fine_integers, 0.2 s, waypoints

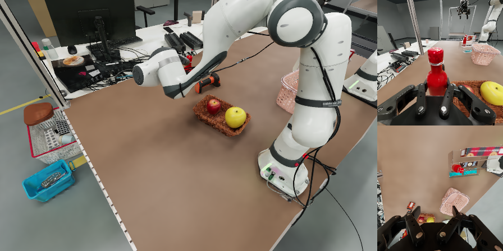R 439 -223 455, -15 35 -93, -92 -38 0, 88. L 563 599 233, 20 -89 -41, -98 -22 -1, 51. Camera -45 1149 768, 47 -46 -75, -63 -77 7
43938,-22273,45476,-24020,16075,4730,8840,56346,59920,23255,17049,-13715,11096,5147

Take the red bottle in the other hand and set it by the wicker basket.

43944,-22271,45489,-24012,16090,4731,8837,56874,60987,18752,16880,-14029,10751,1222
